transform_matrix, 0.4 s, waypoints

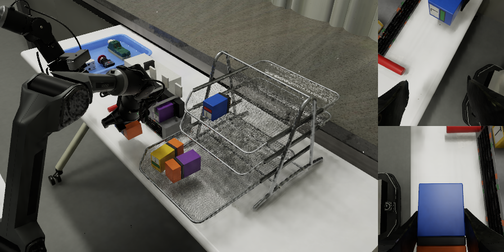R 382 -17 72, 7 51 -86, 100 -1 7, 46. L 323 130 108, 26 -46 -85, -87 -50 0, 69. Camera 4 -789 704, 49 63 -61, 79 -61 1
right matrix: -0.027 0.997 0.070 0.382 0.861 -0.012 0.509 -0.017 0.508 0.075 -0.858 0.072; gripper: 0.046
left matrix: 0.426 -0.865 0.264 0.323 -0.734 -0.502 -0.457 0.130 0.528 0.001 -0.849 0.108; gripper: 0.069

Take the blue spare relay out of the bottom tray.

right matrix: 0.025 1.000 0.019 0.370 0.827 -0.032 0.561 0.003 0.562 0.002 -0.827 0.056; gripper: 0.030
left matrix: 0.427 -0.869 0.251 0.323 -0.737 -0.495 -0.461 0.130 0.524 0.012 -0.851 0.108; gripper: 0.070
